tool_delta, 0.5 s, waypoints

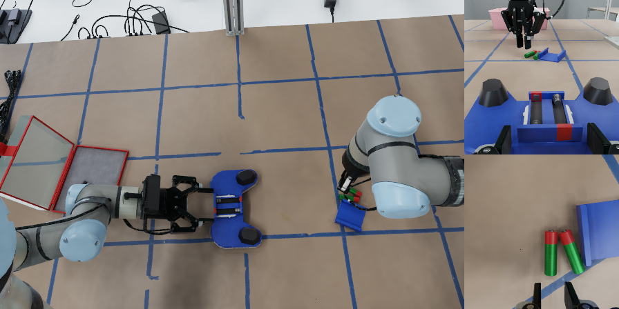R 242 777 277, 0 100 0, -54 0 -84, 25. L -95 772 215, 95 31 3, 4 0 -100, 73. Camera 823, -5 91 42, 100 6 0

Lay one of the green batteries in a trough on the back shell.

R501500500500500500499 L500501501500501500460
